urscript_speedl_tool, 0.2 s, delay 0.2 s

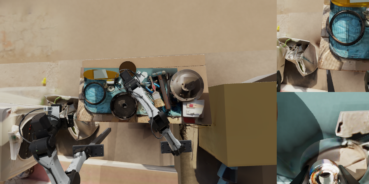R -41 1241 92, -4 100 5, 81 6 -58, 33. L -398 954 -77, -3 90 44, 100 1 4, 98. Camera 1259, 0 100 5, 100 0 0

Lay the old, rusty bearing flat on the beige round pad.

speedl(in_tool([0.000, -0.004, 0.000, 0.00, 0.00, 0.00]), a=5) # right
rq_move(255) # right
speedl(in_tool([0.000, 0.000, 0.000, 0.00, 0.00, 0.00]), a=5) # left
rq_move(0) # left
